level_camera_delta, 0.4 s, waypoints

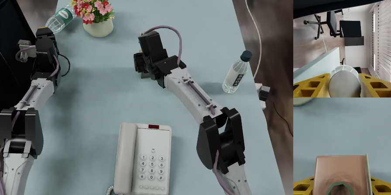R 32 760 618, -15 68 72, 98 0 20, 42. L -360 791 752, -35 8 93, 5 -99 11, 31. Camera 854, 4 86 52, 100 -4 0

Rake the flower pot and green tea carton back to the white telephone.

R534464449498486499495 L500501500501501500469
